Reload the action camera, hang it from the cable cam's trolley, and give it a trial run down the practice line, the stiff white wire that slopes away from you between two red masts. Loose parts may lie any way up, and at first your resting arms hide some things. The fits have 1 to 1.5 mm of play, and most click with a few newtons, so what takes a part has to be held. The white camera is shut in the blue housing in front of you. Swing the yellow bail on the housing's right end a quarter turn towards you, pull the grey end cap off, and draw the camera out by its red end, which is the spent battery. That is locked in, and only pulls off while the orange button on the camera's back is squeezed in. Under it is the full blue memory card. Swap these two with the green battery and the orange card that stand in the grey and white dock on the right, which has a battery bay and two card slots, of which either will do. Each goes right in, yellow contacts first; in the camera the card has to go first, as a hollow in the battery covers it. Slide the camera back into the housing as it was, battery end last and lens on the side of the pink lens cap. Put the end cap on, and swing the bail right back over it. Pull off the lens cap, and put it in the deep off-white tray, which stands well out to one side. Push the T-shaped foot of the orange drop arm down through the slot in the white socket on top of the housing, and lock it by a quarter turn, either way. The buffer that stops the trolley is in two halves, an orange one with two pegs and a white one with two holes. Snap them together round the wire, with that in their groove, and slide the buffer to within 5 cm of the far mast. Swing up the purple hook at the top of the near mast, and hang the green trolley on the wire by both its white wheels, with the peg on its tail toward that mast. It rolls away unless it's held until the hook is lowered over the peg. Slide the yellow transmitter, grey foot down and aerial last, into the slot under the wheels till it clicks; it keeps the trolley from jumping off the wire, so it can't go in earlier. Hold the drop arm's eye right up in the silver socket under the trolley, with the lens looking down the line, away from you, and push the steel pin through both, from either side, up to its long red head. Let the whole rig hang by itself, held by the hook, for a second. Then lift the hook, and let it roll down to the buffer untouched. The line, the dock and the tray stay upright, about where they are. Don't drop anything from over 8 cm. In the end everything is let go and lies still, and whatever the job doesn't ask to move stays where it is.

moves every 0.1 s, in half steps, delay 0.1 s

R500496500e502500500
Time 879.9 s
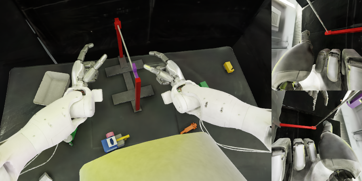C565 R511653351404495528478452415095e604616270 L465640354575485564445539574097e411610244

R502488500505496497500e504496499
R505476503512494492500e511492496
R509464506517492489500e515488495
R513456505520490484500e520486492
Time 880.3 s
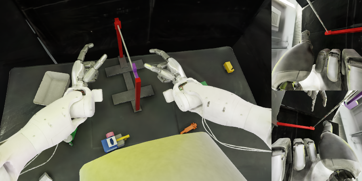C565 R512649352403497524479458411095e606614270 L465640354575485564445539574097e411610244

R517450506523488480500e524482491
R523448507526488477500e527480490
R529446508529490472500e527478488
R535448510530492468500e530476486
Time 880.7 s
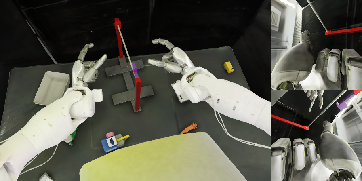C565 R516638353402509516482478404095e611611268 L465640354575485564445539574097e411610244

R540450513531496464500e528476484
R546454516531498462500e528476484
R549456517531500462500e526476483
R553458520529504461500e525478481
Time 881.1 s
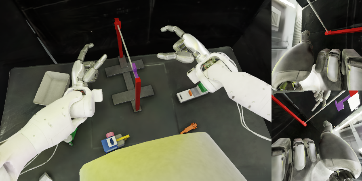C565 R524628356407532517484506402095e617606265 L465640354575485564445539574097e411610244

R556460523529508461500e522480482
R554462522526508465500e520482484
R551466519521508470500e518484485
R543472518518510475500e513486487
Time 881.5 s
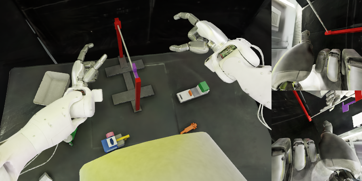C565 R536620360420551530484530406095e621602261 L465640354575485564445539574097e411610244

R534478514514508483500e510490490
R519486506508504490500e505494495
R508494502e502498498
hold
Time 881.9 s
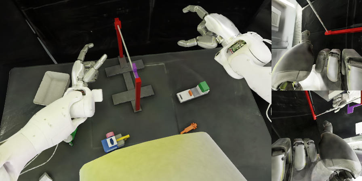C565 R542616363427557538483540410095e623600259 L465640354575485564445539574097e411610244

hold
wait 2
L494502499e497500497
L479506495499500504500e488500487
L456512488498500510500e479500473
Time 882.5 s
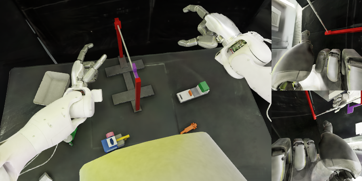C565 R542616363427557538483540410095e623600259 L464640354575486564445539574097e410610242

L432518481497500516500e468498460
L412526472493502521500e462494449
L398532463490502526500e458490438
L383536456488500534500e458484431
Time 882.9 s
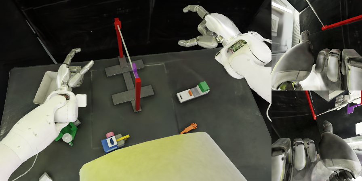C565 R542616363427557538483540410095e623600259 L450644349577498563441533573097e404609234

L371540445485498540500e459478425
L362540437480498543500e460472422
L356540427476496546500e466466421
L352538420475494550500e472460422
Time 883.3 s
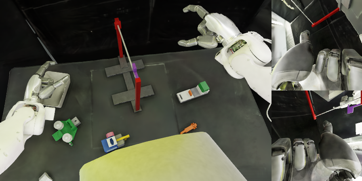C565 R542616363427557538483540410095e623600259 L422652337573529562432523570097e396604218

L351532416472494551500e477458427
L355524415471494549500e484456433
L363514417473492547500e488454442
L378504424476492544500e493458449
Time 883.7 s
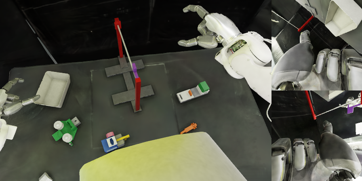C565 R542616363427557538483540410095e623600259 L392659319553565555423509563097e391596204

L400498435480492536500e496464460
L427496449484494527500e498472471
L455496472491496514500e500484484
L482498490497498505500e499496494
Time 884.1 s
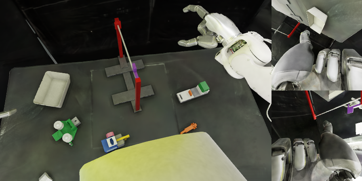C565 R542616363427557538483540410095e623600259 L373658307533582547419499559097e390589196

L497500497
hold
hold
hold
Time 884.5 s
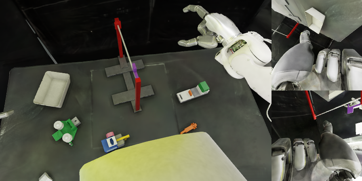C565 R542616363427557538483540410095e624600259 L372658307532583547419498559097e391588196

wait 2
R497504493498498500500e502500498
R490518469492496500500e509498488
R481534436485492501500e520494474
R477546407482488500500e527490463
R474552384475486501500e531484454
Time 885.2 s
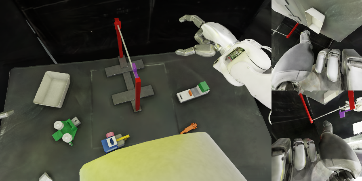C565 R539621353426560530488533406095e626599255 L372658306532583546419498559097e391588196

R472556367471486502500e532480450
R471552354469486501500e530476447
R473546351469486501500e526472448
R478536360469486501500e521472451
